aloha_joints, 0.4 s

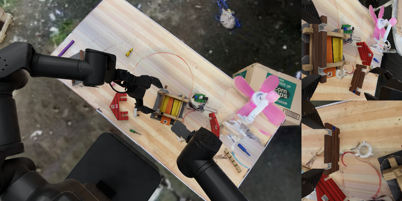R joints -116 -33 128 -113 -58 69 39, 426 -232 113, -1 -27 -96, 100 -4 0, 91. L joints -98 55 -111 -107 74 25 -19, 485 50 150, 25 -67 -70, -94 -34 0, 108. Camera 342 -12 985, 14 11 -98, 62 -78 0
[-1.716, 0.954, -1.936, -1.862, 1.289, 0.437, -0.323, 1.00, -2.032, -0.571, 2.226, -1.969, -1.009, 1.199, 0.683, 0.84]

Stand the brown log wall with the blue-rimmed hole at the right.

[-1.768, 1.030, -1.934, -1.916, 1.289, 0.471, -0.370, 1.00, -2.014, -0.574, 2.230, -1.965, -1.007, 1.195, 0.666, 0.84]
